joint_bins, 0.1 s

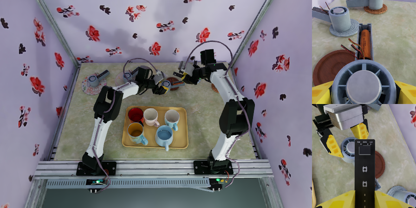R joints 7 105 93 -44 -29 -60, 450 -166 211, 43 55 -72, 90 -33 28, 19. L joints -27 137 98 4 42 26, 486 -68 87, 23 -88 -42, -97 -25 -1, 59. Camera -168 2 960, 51 -1 -86, -1 -100 1

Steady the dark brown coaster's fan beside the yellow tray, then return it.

128 135 130 125 128 124 0 130 132 134 115 137 142 52
